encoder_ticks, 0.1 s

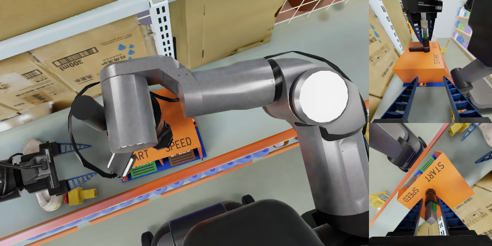R joints -115 -30 72 -83 -107 93 -142, 334 52 164, 0 0 -100, 71 70 0, 42. L joints -77 91 -100 -87 3 -75 33, 322 214 127, -3 -94 -34, -100 3 0, 61. Camera 205 11 846, 18 -6 -98, -33 -94 0
738,1703,2869,1103,830,3111,427,42,1168,3088,909,1063,2083,1196,2419,61

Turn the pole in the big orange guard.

742,1703,2872,1100,833,3107,433,0,1168,3088,909,1063,2083,1196,2419,62
